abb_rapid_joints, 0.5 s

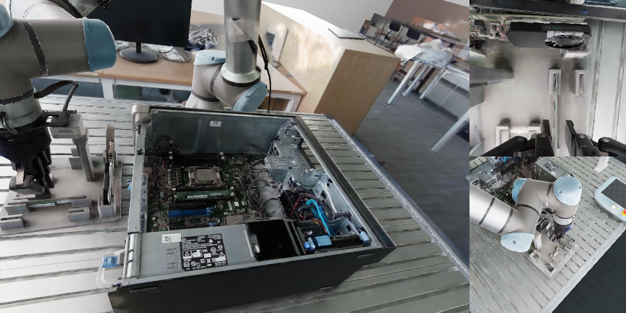R joints 32 -72 110 -128 -91 29, 398 -384 70, 0 0 -100, 100 7 0, 20. Camera 774 -177 505, -70 31 -64, 22 95 22
MoveAbsJ [32.4,-72.5,110.4,-128.5,-90.9,28.8], vmax, fine, tool0;
g_MoveTo 19.6;

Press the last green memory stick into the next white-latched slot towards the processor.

MoveAbsJ [32.4,-69.1,112.5,-133.9,-90.9,28.4], vmax, fine, tool0;
g_MoveTo 0.0;
